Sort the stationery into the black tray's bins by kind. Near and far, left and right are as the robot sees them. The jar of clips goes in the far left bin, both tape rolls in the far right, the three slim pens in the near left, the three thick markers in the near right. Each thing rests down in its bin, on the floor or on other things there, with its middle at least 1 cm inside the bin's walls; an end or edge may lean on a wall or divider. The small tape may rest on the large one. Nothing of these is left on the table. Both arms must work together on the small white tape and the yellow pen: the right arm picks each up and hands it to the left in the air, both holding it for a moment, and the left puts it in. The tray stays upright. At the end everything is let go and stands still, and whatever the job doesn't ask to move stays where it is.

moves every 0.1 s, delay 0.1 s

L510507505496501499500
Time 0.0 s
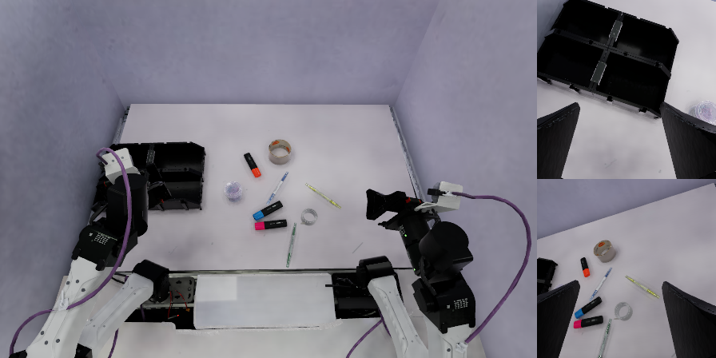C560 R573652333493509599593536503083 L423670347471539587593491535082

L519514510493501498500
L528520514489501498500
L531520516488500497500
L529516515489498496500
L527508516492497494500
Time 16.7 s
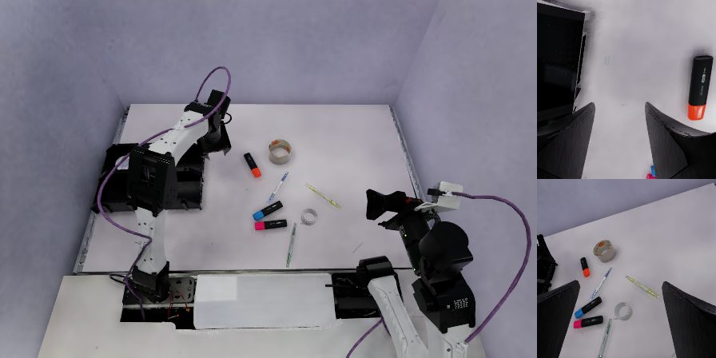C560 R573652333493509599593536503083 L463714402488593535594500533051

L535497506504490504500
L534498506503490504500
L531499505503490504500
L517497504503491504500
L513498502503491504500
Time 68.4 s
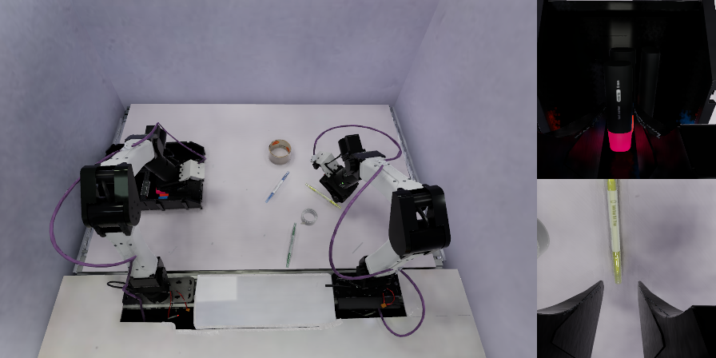C560 R563724366476595521565499576033 L429725373533594505507502400031

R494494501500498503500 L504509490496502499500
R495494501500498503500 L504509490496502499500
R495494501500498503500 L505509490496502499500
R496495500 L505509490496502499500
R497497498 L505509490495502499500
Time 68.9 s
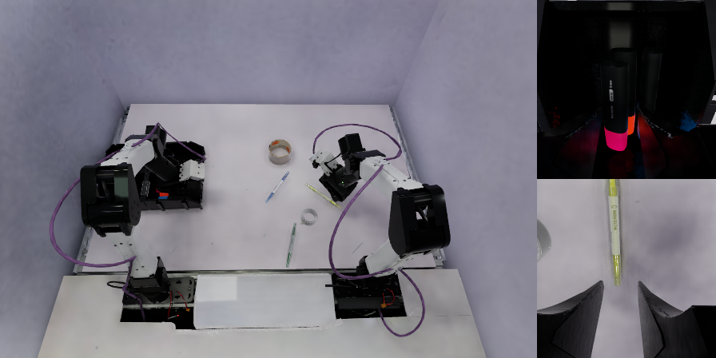C560 R562723368474594522564500577033 L429726373533594505507503400035

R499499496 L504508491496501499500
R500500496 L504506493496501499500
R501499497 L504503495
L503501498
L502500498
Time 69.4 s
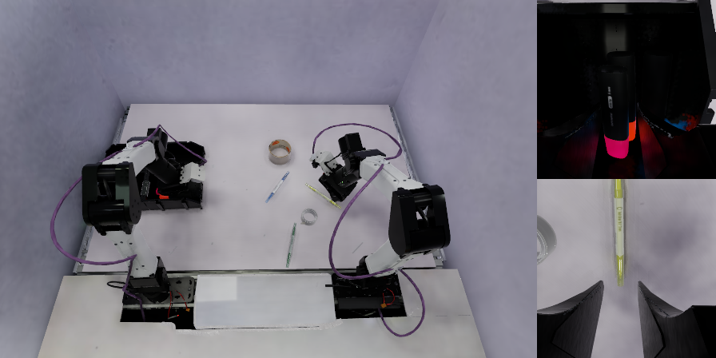C560 R561723366473594520563502577033 L429728372533594502506500400035

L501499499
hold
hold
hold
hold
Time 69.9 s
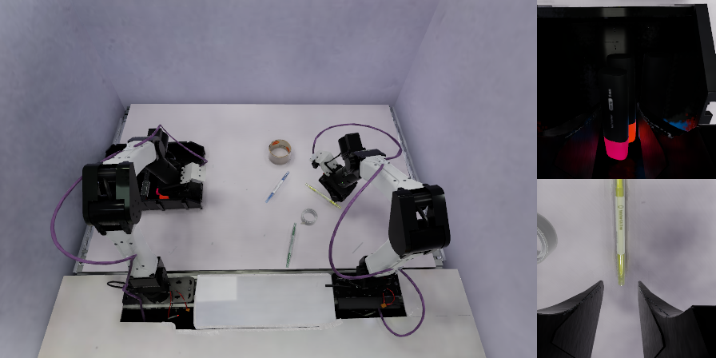C560 R561723366473594520563502577033 L430728371534594501506499400035

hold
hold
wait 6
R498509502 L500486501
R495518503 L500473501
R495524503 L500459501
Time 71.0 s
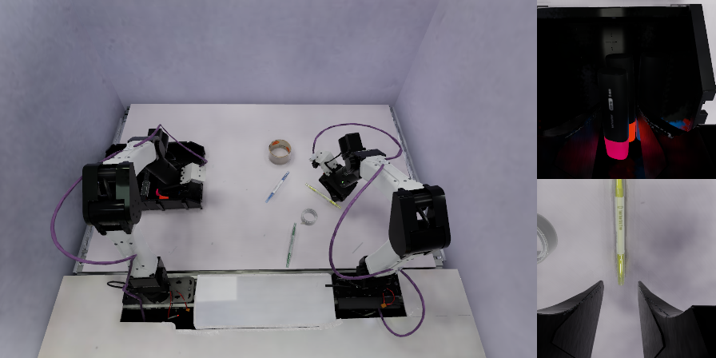C560 R561722367473594522563501577033 L430727371534594499506497400035

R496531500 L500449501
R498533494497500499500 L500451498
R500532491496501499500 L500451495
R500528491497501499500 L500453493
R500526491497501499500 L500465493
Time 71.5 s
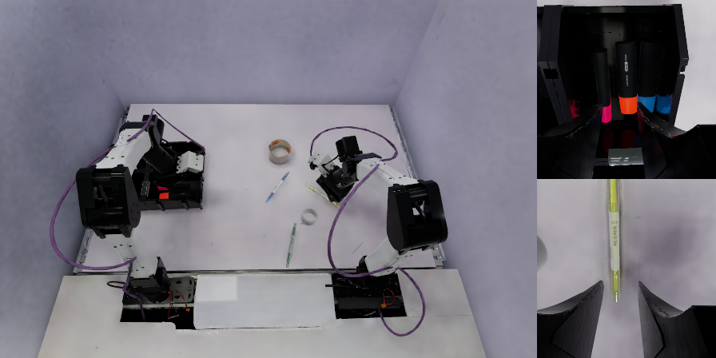C560 R560728369472593523563499578033 L430712372534594500506498400035

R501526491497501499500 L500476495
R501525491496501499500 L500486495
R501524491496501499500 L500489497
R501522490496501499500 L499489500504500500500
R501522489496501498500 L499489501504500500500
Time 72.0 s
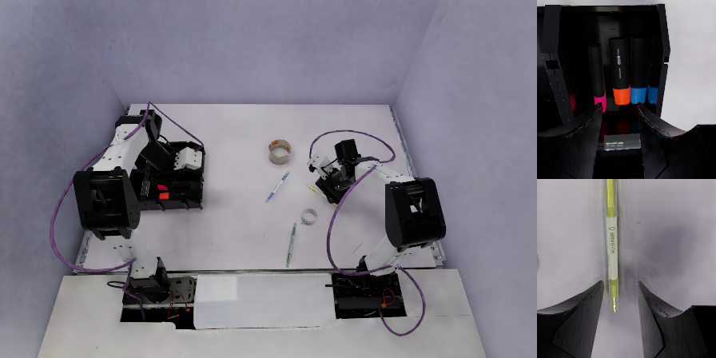C560 R560731369472593524562499578033 L430708371534594498506495400035

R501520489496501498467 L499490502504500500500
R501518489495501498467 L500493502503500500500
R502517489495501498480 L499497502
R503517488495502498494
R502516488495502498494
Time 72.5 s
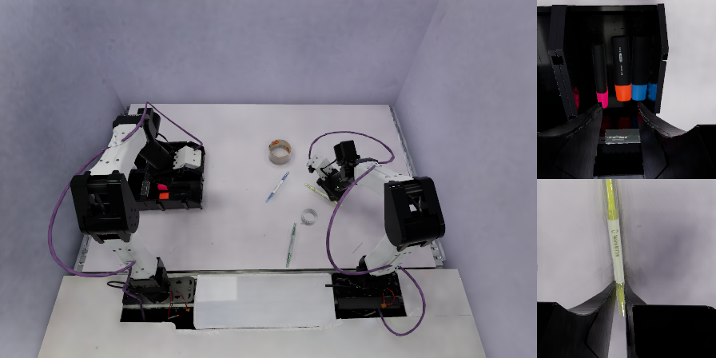C560 R560732369472593524562498578008 L430706371534594501506499400035

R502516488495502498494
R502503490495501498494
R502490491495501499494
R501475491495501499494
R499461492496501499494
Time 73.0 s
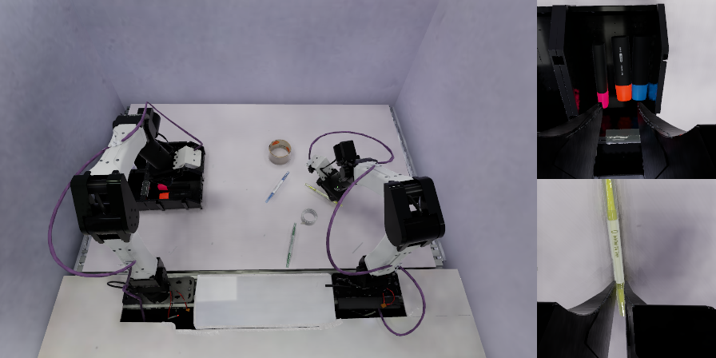C560 R560732369473593523563499578008 L430706371534594501505499400035

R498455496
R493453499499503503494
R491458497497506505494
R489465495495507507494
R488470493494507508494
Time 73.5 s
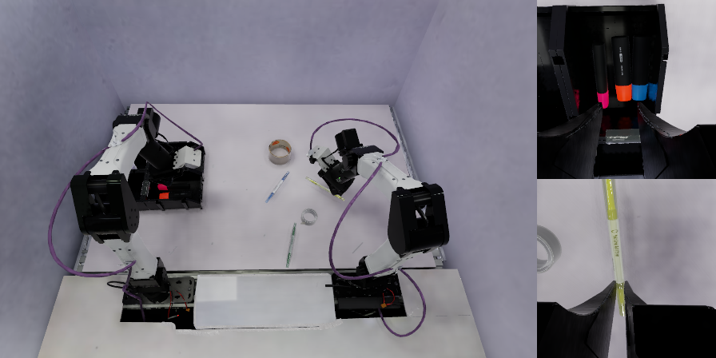C560 R558718369472594522566502575008 L430706371534594501505499400035

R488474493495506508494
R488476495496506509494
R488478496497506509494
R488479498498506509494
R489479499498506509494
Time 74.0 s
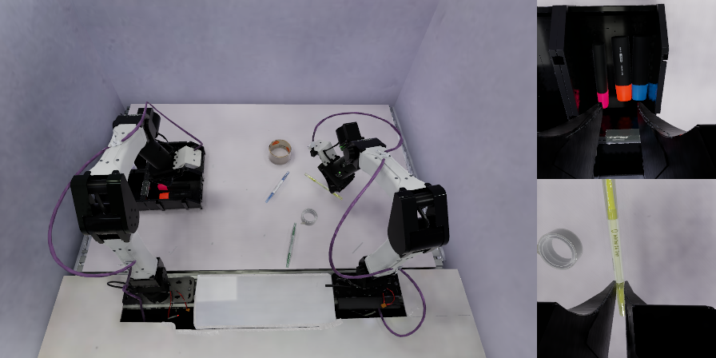C560 R556714368468593519570510570008 L430706371534594501505499400035

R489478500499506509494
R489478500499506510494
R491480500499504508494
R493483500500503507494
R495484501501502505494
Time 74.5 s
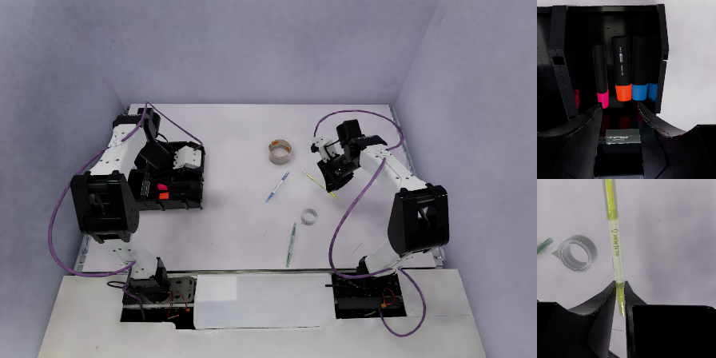C560 R553711367463591518573517566008 L430706371534594501505499400035

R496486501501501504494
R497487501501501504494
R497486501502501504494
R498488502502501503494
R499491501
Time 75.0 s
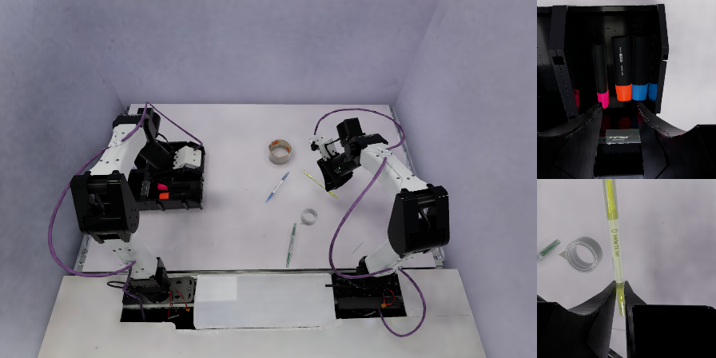C560 R552709367461590518573518566008 L430706371534594501505499400035

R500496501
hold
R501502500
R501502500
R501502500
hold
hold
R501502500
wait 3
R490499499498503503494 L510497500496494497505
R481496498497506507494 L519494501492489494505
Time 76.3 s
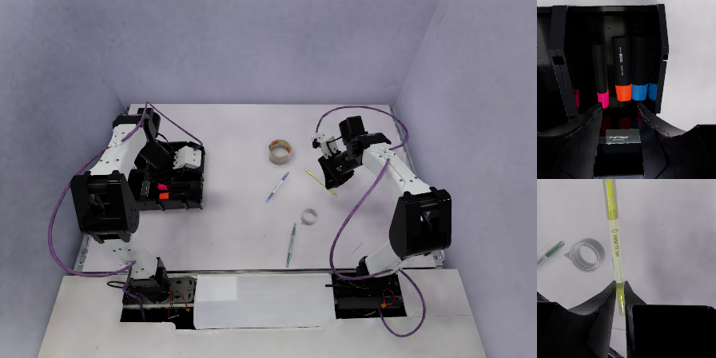C560 R552707368460589520573519565008 L430706371534594501506499400035

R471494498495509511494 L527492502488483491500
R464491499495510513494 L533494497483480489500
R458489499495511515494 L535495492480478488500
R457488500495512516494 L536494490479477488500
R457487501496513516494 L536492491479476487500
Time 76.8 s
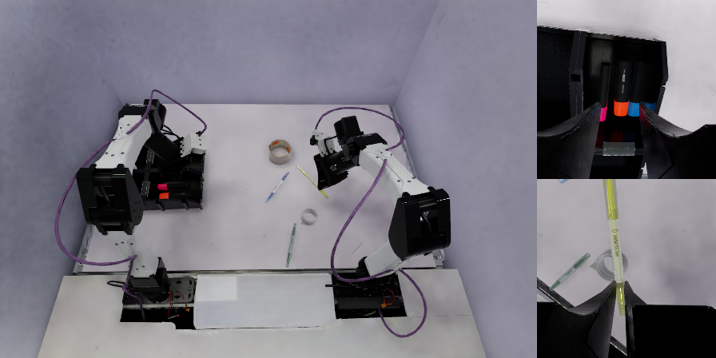C560 R542705366452586519578532553007 L439702375544590499524487404038

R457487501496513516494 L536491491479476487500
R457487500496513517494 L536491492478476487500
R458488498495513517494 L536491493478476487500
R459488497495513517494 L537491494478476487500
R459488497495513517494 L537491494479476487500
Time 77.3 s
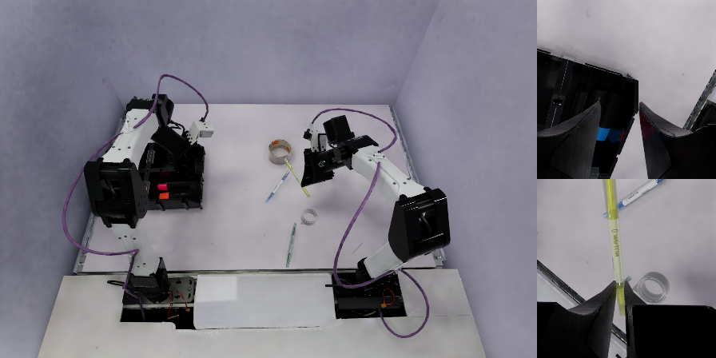C560 R530701367443579522579547539007 L449699375556583497542468415038

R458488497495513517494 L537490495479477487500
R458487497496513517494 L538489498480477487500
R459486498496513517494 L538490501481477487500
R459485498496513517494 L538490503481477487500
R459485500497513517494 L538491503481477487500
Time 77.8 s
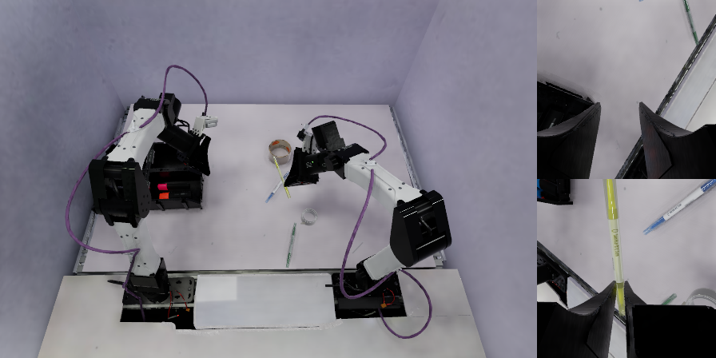C560 R517699366434571526575562523007 L460694374567574496556446437038

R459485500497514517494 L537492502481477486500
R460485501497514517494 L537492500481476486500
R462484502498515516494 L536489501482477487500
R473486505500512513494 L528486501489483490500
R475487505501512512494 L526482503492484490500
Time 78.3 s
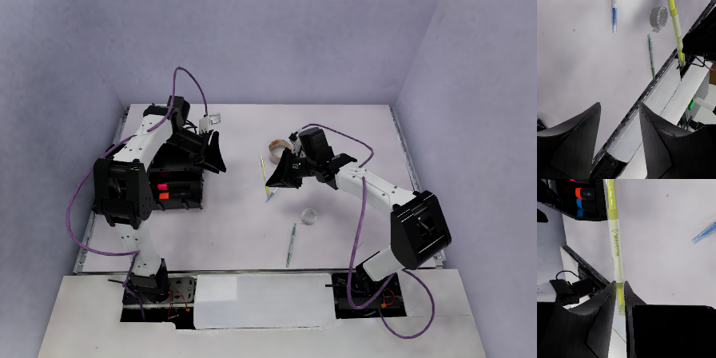C560 R503695364426560530565576506007 L472693375577564501561427469038

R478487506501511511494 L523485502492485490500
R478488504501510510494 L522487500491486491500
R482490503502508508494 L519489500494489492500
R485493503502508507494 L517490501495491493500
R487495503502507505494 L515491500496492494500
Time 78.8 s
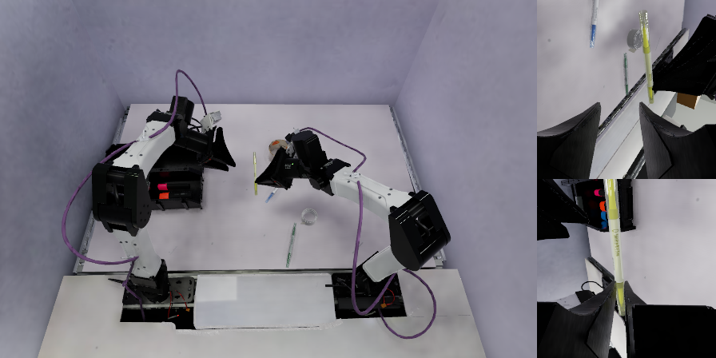C560 R496692365424554536557582498007 L478691376581559508559421486038

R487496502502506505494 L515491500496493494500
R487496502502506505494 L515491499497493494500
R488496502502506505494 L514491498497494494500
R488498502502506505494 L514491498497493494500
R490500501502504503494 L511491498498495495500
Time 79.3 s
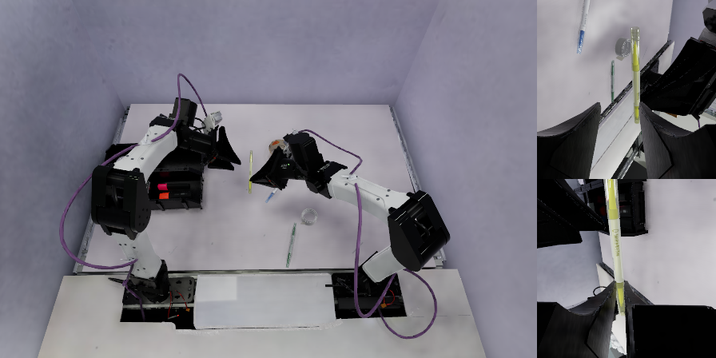C560 R493690365423551538553585493007 L482690377582556511557418495038

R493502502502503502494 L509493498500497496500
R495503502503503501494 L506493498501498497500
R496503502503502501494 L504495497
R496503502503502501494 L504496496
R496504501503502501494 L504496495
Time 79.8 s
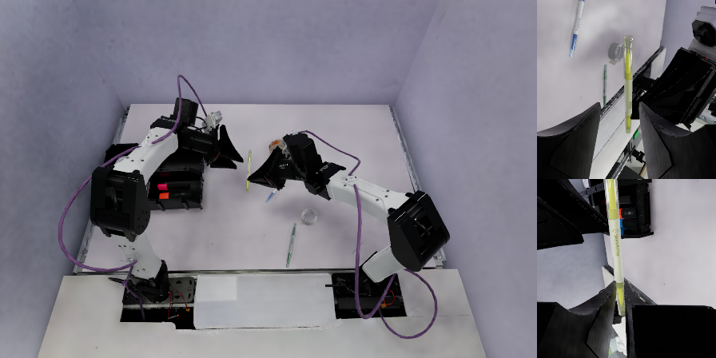C560 R492689365423549540551586492007 L483689378583554513555416499038

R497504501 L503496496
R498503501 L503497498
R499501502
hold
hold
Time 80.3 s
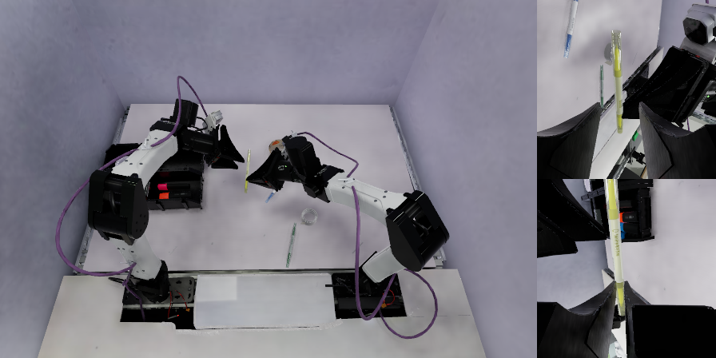C560 R491690365423548543550586494007 L484687377584553514554416497038

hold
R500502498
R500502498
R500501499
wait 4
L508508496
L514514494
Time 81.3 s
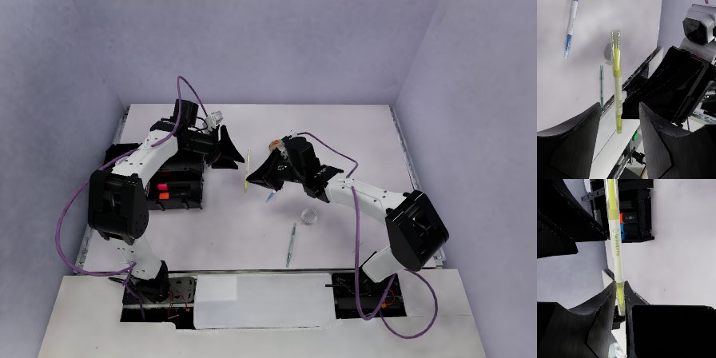C560 R491690365423548542550586494007 L484688377584553514554416497038

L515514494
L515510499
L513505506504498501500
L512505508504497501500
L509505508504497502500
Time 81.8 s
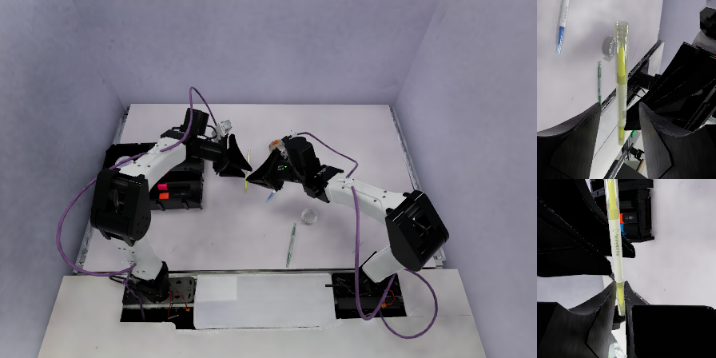C560 R491690365423548542550586494007 L491692372585552510552415498038

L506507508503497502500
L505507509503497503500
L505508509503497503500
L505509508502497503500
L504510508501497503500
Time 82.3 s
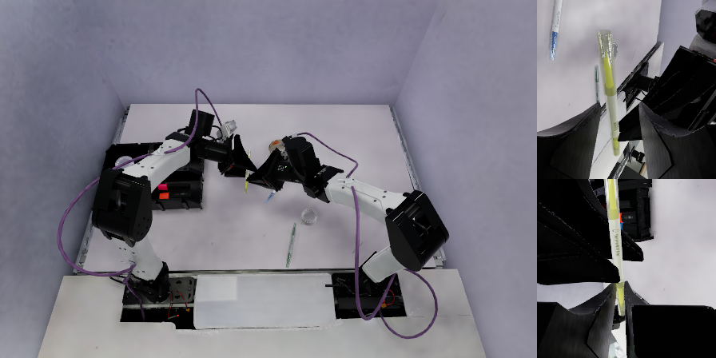C560 R491691365423548542551586493007 L494693372585551510552415496038

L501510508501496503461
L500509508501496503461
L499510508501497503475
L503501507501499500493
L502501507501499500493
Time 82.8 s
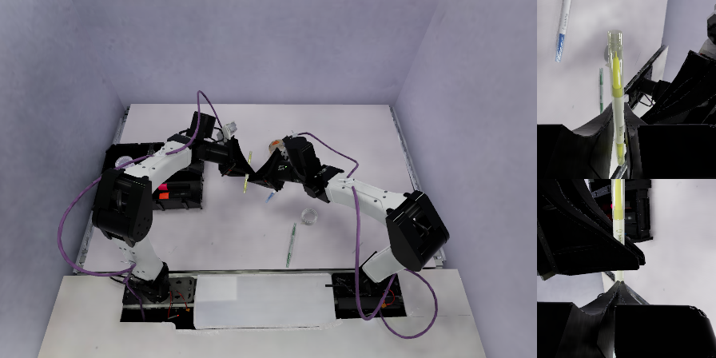C560 R491691365424549543551586493000 L494695373583554512554416498008

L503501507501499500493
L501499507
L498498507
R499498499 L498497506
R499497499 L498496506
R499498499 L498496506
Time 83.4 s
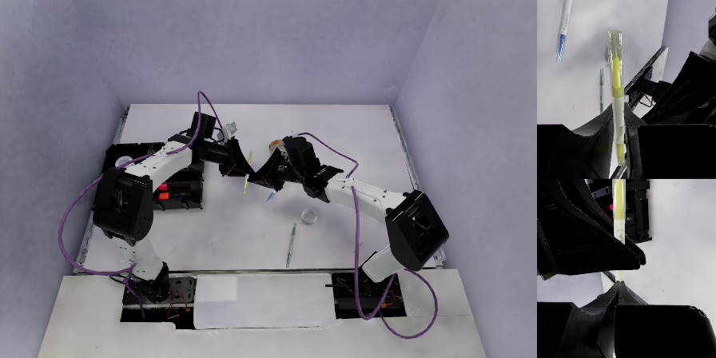C560 R491691365424549543551586493000 L494696373583554512554416498008

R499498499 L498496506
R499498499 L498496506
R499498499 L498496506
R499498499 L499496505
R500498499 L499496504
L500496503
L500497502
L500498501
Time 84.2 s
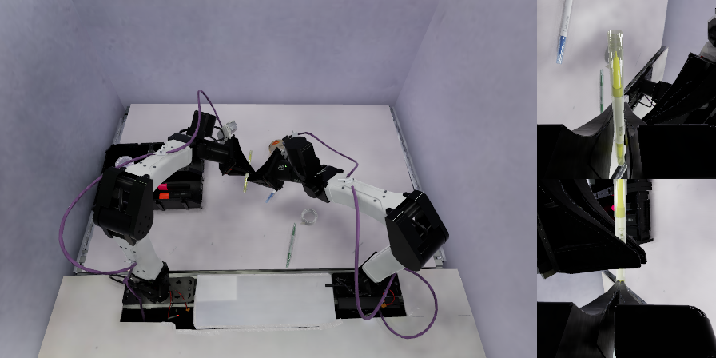C560 R491690366424548543550586493000 L494695374583554512555416498008

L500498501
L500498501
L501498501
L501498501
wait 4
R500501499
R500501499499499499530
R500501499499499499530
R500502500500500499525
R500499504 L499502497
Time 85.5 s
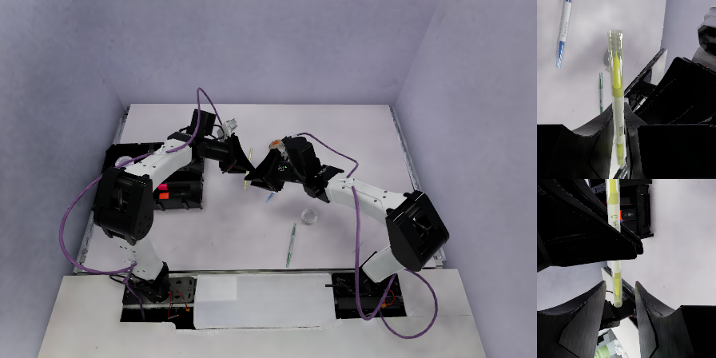C560 R491691364423549540551586493030 L495694376584553514554416495008

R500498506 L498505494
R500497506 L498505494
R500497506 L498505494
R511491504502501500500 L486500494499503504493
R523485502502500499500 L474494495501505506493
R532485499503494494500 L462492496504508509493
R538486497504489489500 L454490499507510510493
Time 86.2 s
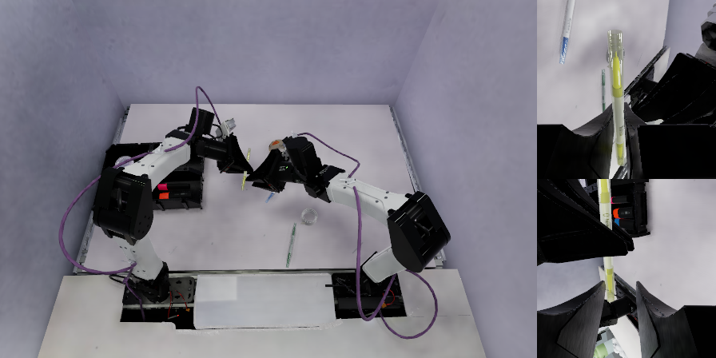C560 R495689364424550541553585495030 L490692376582556513557418494008

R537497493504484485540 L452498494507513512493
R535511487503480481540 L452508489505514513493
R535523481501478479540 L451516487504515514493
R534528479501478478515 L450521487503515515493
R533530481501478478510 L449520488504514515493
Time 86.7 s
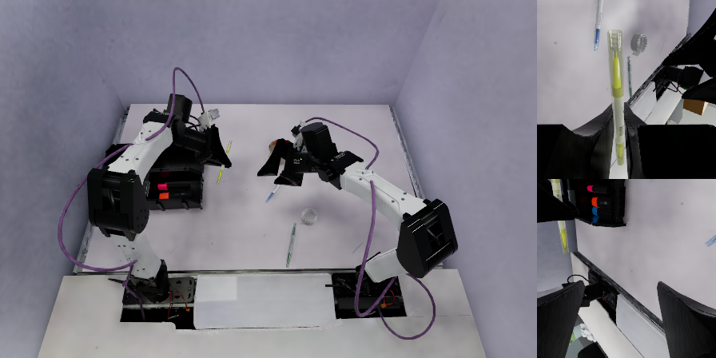C560 R506688364428561532568573513081 L473690376577564510564426478008

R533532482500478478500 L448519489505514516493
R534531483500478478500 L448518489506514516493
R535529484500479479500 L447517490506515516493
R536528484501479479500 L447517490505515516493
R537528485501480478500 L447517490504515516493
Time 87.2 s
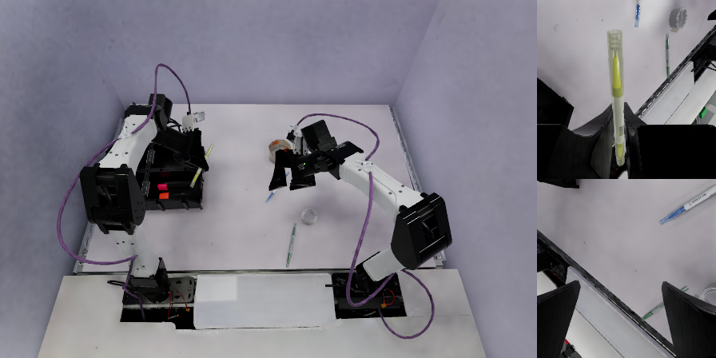C560 R514696360437575520576555533082 L457693375569572508570438464008

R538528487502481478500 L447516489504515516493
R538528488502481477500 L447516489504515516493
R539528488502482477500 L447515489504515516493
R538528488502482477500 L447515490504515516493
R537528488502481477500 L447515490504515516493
